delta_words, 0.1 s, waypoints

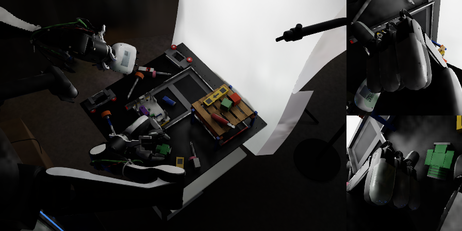R -34 1110 528, 56 81 -14, -26 1 -97, 57, tips 35 111 72, 37 31 78, 23 74 6, 39 72 -7, 54 70 -20. L -215 981 774, -35 94 -4, 93 35 13, 25, tips 36 -99 73, 36 -48 76, 19 -74 13, 34 -73 -1, 48 -73 -14. Camera 1142, 0 86 51, 100 0 0

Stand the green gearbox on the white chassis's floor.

R down 7 tipleft 1 close 4t500501500i500499500 L tipaway 0 open 6t500500500i500499500
